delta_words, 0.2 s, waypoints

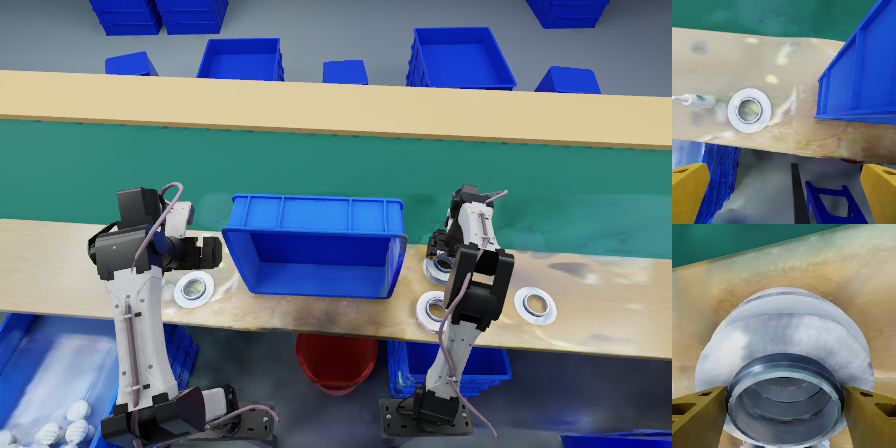R 307 916 508, -1 100 -2, 96 1 -26, 68. L -312 671 388, -2 88 48, 100 0 4, 94. Camera 974, 0 82 57, 100 1 0

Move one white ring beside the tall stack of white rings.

R close 1 L right 0
